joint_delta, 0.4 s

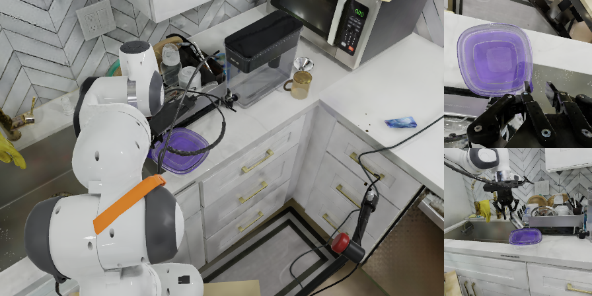R joints 2 -18 -2 -134 -1 117 -45, 456 2 158, 0 0 -100, -72 70 0, 31. Camera -263 -153 1026, 62 -4 -78, -6 -100 0

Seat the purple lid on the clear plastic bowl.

done
